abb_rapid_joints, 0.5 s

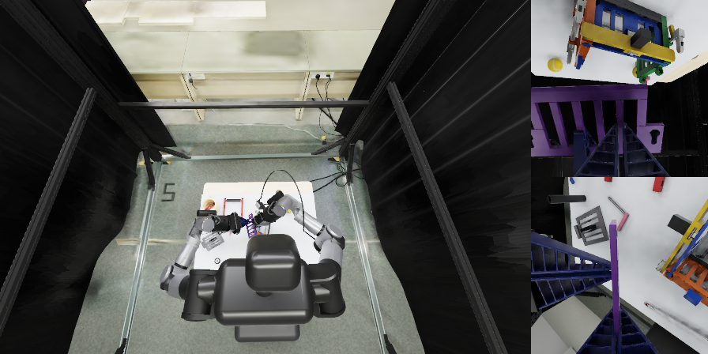R joints -47 -29 45 -90 -80 74 -54, 285 60 202, -18 62 -76, 16 -75 -64, 4. L joints -9 39 -14 -104 84 65 -27, 320 85 197, 15 -75 -65, 97 23 -5, 6. Camera 40 -1 1440, 42 -1 -91, -2 -100 1
T_ROB_R: MoveAbsJ [-47.2,-29.0,44.6,-90.4,-80.2,73.9,-54.1], vmax, fine, tool0;
T_ROB_R: g_MoveTo 4.0;
T_ROB_L: MoveAbsJ [-9.2,39.2,-14.3,-103.7,83.8,64.5,-26.7], vmax, fine, tool0;
T_ROB_L: g_MoveTo 6.4;

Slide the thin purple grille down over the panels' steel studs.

T_ROB_R: MoveAbsJ [-47.1,-29.2,44.6,-90.6,-80.5,73.9,-54.1], vmax, fine, tool0;
T_ROB_R: g_MoveTo 0.0;
T_ROB_L: MoveAbsJ [-9.2,39.2,-14.4,-103.7,83.9,64.5,-26.7], vmax, fine, tool0;
T_ROB_L: g_MoveTo 21.5;
